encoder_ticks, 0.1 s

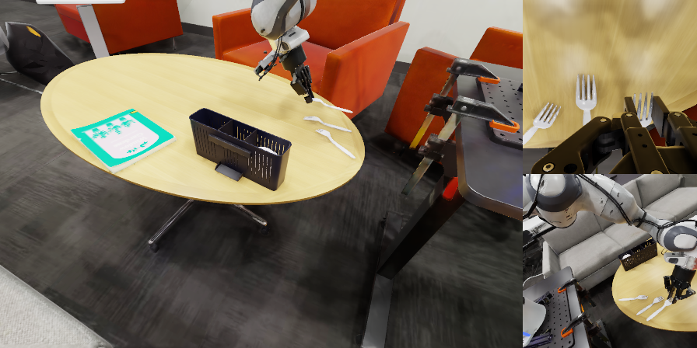R joints 12 81 -33 -68 29 109 152, 547 -148 49, -52 -6 -85, 8 -100 2, 22. Camera 358 622 453, 29 -65 -70, -90 -44 3
2183,2966,1671,1272,2373,3285,3780,22

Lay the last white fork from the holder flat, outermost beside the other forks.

2145,3031,1686,1374,2379,3255,3800,0
